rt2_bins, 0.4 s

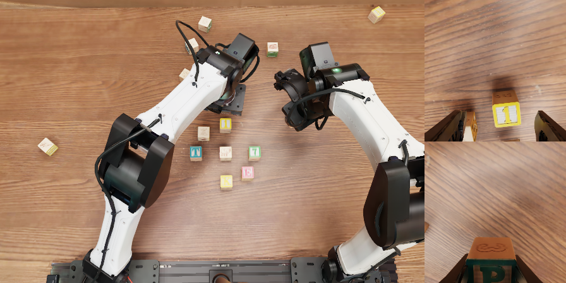R 356 -174 99, 15 11 -98, 55 -83 -1, 29. L 397 -5 82, 15 -6 -99, -15 -99 3, 49. Camera 16 33 895, 33 -1 -94, -1 -100 1

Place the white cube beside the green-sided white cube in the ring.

0 108 171 128 131 129 105 205 146 144 131 124 97 78 120
